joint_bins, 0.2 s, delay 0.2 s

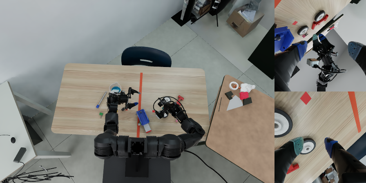R joints 30 50 -61 80 -55 32 18, 309 -169 87, 36 31 -88, 59 66 47, 37. L joints -29 -2 -3 46 -75 31 73, 347 5 136, 19 -87 -46, 73 -19 66, 73. Camera -41 -6 1324, 35 1 -94, 2 -100 -1

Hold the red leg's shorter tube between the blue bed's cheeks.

141 124 116 111 112 134 140 100 128 128 128 128 128 128 128 201
